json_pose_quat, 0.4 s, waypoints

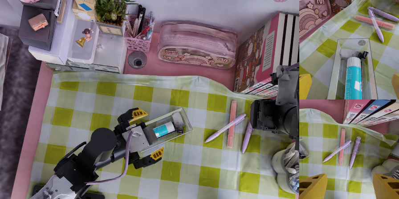R 277 -232 238, 30 3 -95, 9 -100 0, 52. L 215 27 86, 53 -73 -44, -83 -55 -7, 93. Camera 106 16 955, 22 3 -97, 14 -99 0
{"right": {"position": [0.277, -0.232, 0.238], "rotation": [0.009, -0.987, -0.046, -0.153], "gripper": 0.052}, "left": {"position": [0.215, 0.027, 0.086], "rotation": [0.221, 0.739, -0.417, 0.481], "gripper": 0.093}}

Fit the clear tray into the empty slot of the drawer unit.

{"right": {"rotation": [0.009, -0.987, -0.046, -0.154], "gripper": 0.053}, "left": {"position": [0.209, 0.036, 0.078], "rotation": [0.228, 0.729, -0.432, 0.479], "gripper": 0.094}}
